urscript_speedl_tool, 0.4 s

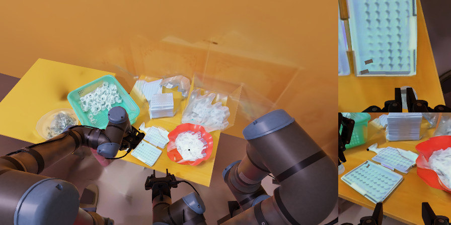R -41 966 299, -6 53 84, 100 0 7, 55. L -206 994 445, 0 100 0, -55 0 -84, 11. Camera 1046, 0 84 55, 100 0 0

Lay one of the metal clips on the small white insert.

speedl(in_tool([0.000, 0.000, 0.000, 0.00, 0.00, 0.00]), a=5) # right
rq_move(97) # right
speedl(in_tool([-0.048, 0.008, -0.001, 0.01, 0.00, -0.04]), a=5) # left
rq_move(255) # left
